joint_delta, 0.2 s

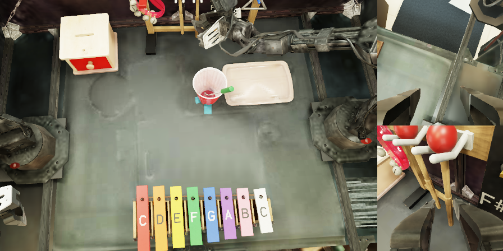R joints -33 10 31 31 -22 -15, 323 -46 151, 66 65 -37, 66 -74 -14, 26. L joints -71 -43 38 0 69 -1, -216 390 233, -40 -14 -91, -34 94 0, 51. Camera -201 6 854, 28 0 -96, -6 -100 -1

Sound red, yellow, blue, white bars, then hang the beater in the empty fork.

R512451544530499473501 L497500500504500491509
